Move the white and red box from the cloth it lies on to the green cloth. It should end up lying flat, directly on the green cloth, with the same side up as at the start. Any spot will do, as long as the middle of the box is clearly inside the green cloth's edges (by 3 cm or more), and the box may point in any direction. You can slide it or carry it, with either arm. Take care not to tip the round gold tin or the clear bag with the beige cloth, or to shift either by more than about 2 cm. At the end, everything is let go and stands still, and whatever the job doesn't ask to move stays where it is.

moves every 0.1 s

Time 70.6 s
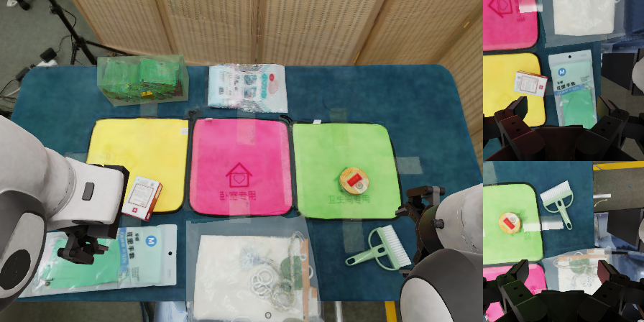C569 R566632262500600503491503400085e556551142 L442637271502600498494499400085e431550154

L498511506500492500500
L497522512500483500500
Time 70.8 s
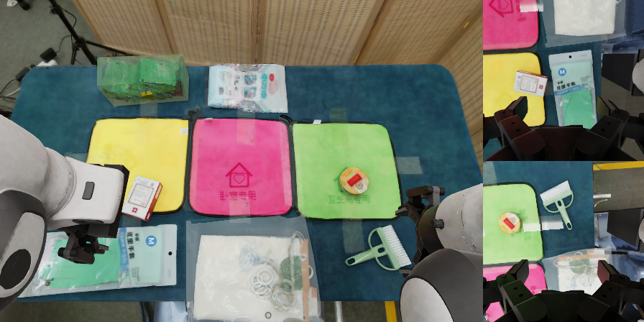C569 R566632262500600503491503400085e556551142 L442637272502600499497499400085e431550155

L494541521500472500500
L492557527500465501500
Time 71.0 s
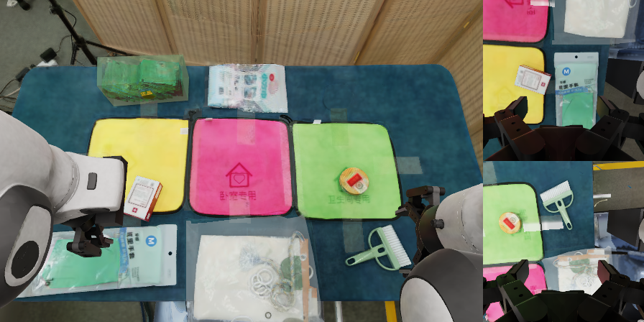C569 R566632262500600503491503400085e556551142 L440641275502600500510500401085e433548159

L492568530499461501500
L492572531498459500500
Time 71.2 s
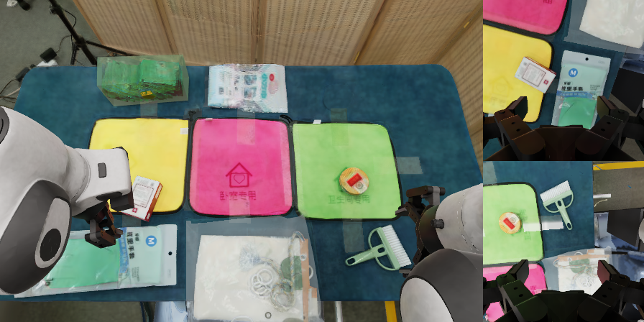C569 R566632262500600503491503400085e556551142 L439648278501600501524501403085e434546164

L492572532498458500500
L492571533499458500500
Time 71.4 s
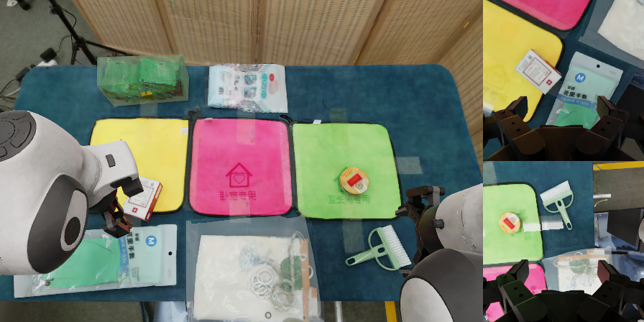C569 R566632262500600503491503400085e556551142 L437661284501600501548500412085e436543178

L492570534499457500500
L493570535499457500500
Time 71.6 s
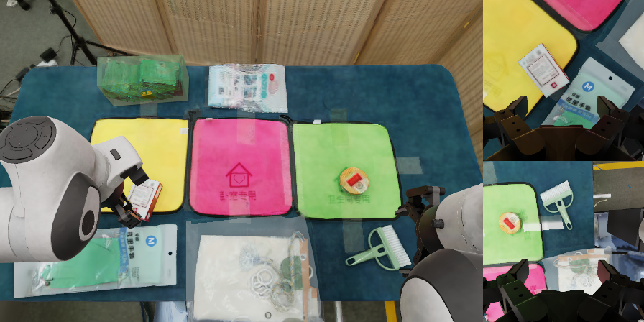C569 R566632262500600503491503400085e556551142 L436671288500600501566501425085e436542189

L494562534499458499500
L494555532499458500500
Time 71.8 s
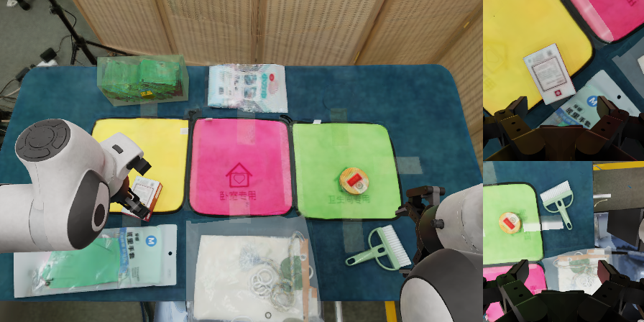C569 R566632262500600503491503400085e556551142 L435677291501600501577500436085e436542198

L495542526498462500500
L496531521499466501500
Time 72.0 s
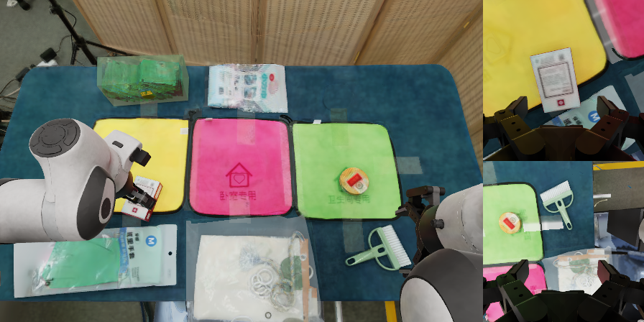C569 R566632262500600503491503400085e556551142 L434686295501600500590499457085e434544209

L498518515499477501500
L499510510500487501500
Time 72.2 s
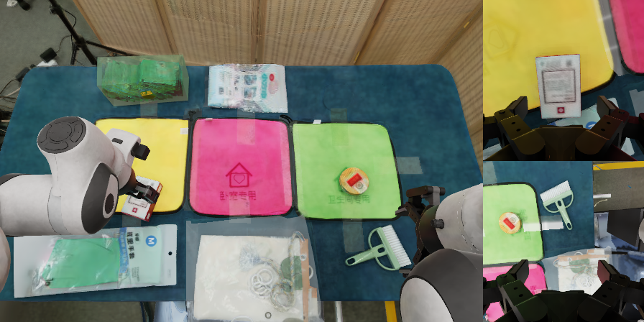C569 R566632262500600503491503400085e556551142 L434688297501600499595499468085e434546213

L499504506500494501500
L499502503501497501500
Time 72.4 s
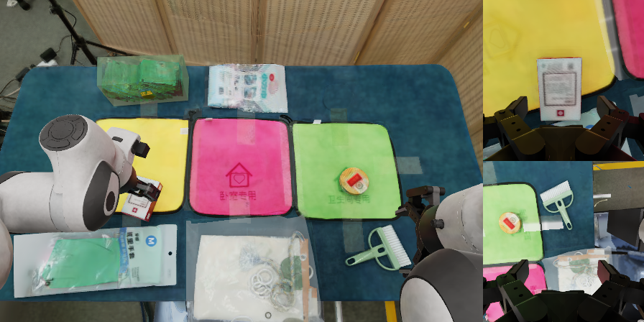C569 R566632262500600503491503400085e556551142 L434689298501600499596499471085e434546214

L499501502
L499501501
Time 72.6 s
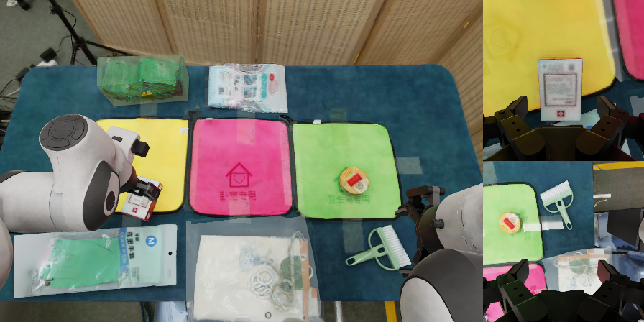C569 R566632262500600503491503400085e556551142 L434689298500600500596499471085e434546215

L499502500
hold
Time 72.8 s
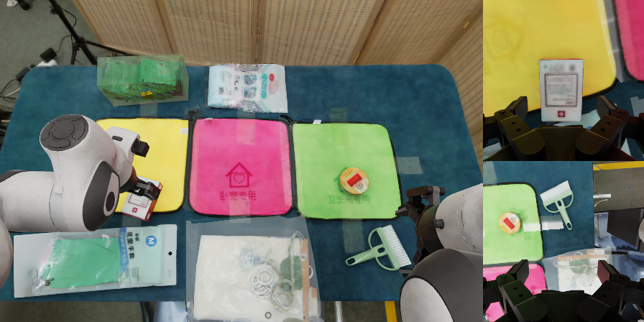C569 R566632262500600503491503400085e556551142 L434689298500600500596500472085e433546215

hold
hold
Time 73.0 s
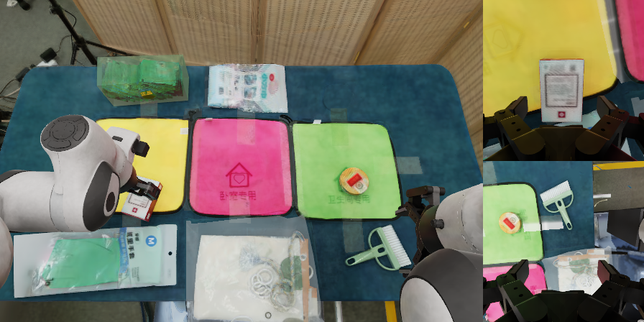C569 R566632262500600503491503400085e556551142 L434689299500600500596500472085e433546215

hold
hold
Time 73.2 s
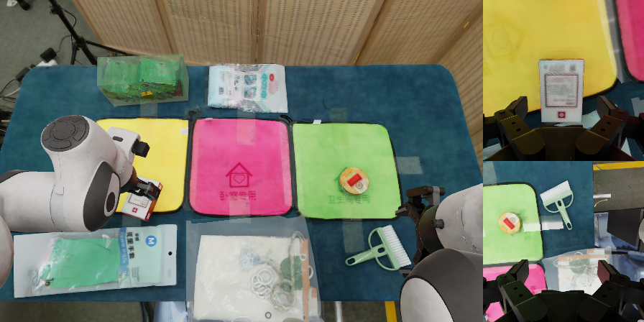C569 R566632262500600503491503400085e556551142 L434689299500600500596500472085e433546215

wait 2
L500507501
L499515502
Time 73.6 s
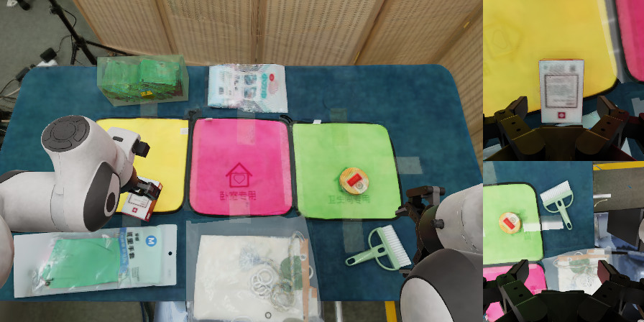C569 R566632262500600503491503400085e556551142 L434690299500600500596500472085e433546216

L499529502
L499540502
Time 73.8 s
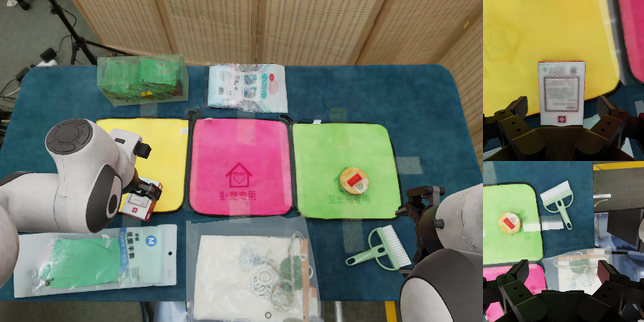C569 R566632262500600503491503400085e556551142 L434693299500600501596501472085e433547219

L499541501
L498536501
